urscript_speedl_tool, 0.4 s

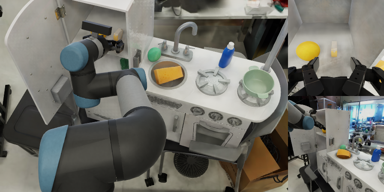R -121 832 821, 27 56 78, 95 0 -32, 64. Camera 1138, 0 82 57, 100 0 0

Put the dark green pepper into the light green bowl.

speedl(in_tool([0.000, 0.001, 0.001, 0.00, 0.00, 0.00]), a=5)
rq_move(62)
